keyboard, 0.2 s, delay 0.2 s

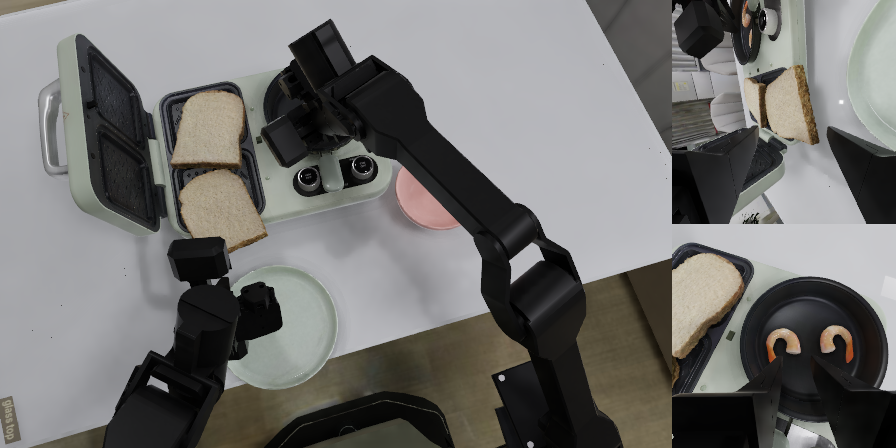R -36 661 391, -32 83 46, 81 0 58, 26. L -160 647 160, -7 57 82, 4 82 -57, 64. Camera 766, -1 95 32, 100 1 0

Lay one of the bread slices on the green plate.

R> r1 s1 x1
